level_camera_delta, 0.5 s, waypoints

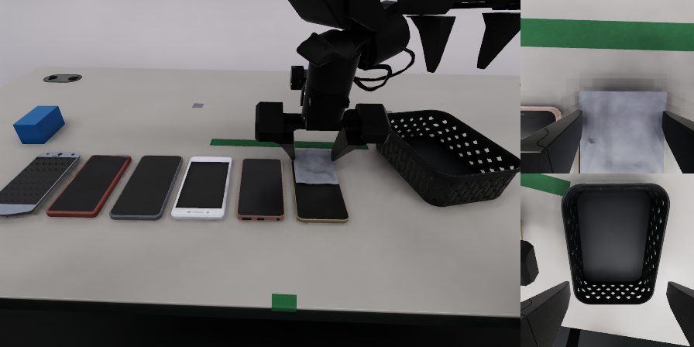R 278 133 449, 3 99 -14, 98 -1 20, 79. L 88 278 433, 0 95 30, 100 0 -2, 63. Camera 302, 0 59 81, 100 -1 0

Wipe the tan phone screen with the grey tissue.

R500500500500500500501 L499501430513500499496
